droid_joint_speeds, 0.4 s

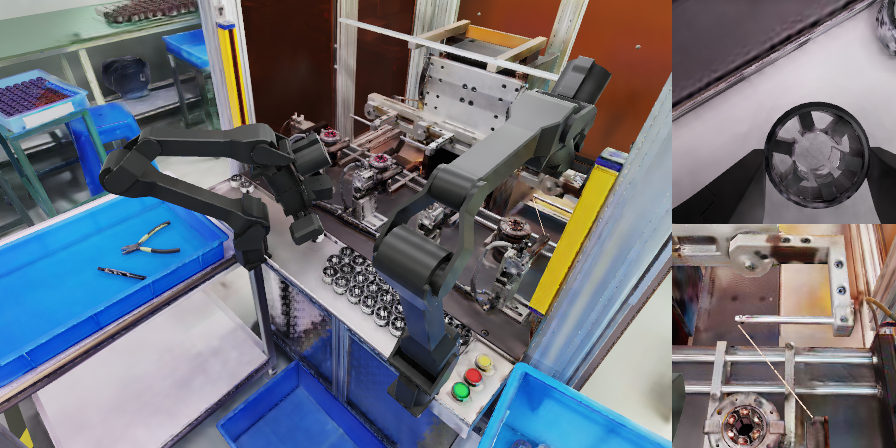R joints 0 70 74 -44 -1 -1, 355 -220 395, 76 2 -65, 2 -100 0, 86. L joints -34 33 26 -61 -2 -4, 116 150 181, 32 -17 -93, -49 -87 -1, 31. Camera -338 -377 785, 54 54 -65, 71 -71 0

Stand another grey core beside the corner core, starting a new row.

[0.00, 0.00, 0.00, 0.00, 0.00, 0.00, 0.00, 1.54, -0.04, 0.07, -0.15, 0.24, 0.63, 1.00]
